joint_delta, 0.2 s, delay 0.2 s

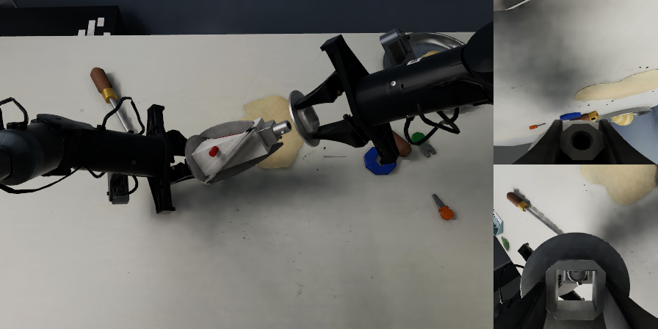R joints 22 103 -77 52 54 25, 385 -69 200, 23 68 -69, -54 -50 -68, 39. L joints 1 118 -64 -78 49 -40, 395 92 66, 23 -75 -62, 97 14 18, 26. Camera 66 22 640, 49 -1 -87, -1 -100 0

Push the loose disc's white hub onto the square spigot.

R525500526511446470461 L500500500500500500474
